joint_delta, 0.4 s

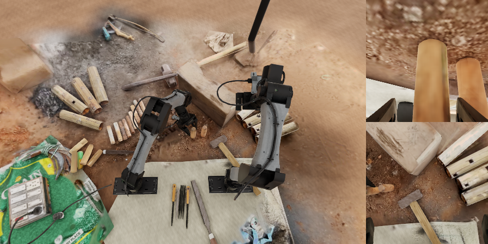R joints -13 76 98 -85 -5 -10, 268 -279 403, 45 -2 -89, -4 -100 0, 98. L joints -29 144 105 -68 36 -68, 302 -55 70, -49 -41 -77, 68 -73 -5, 53. Camera -158 -1 1064, 46 0 -89, -2 -100 0

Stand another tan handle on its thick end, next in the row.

L601481568413418645495
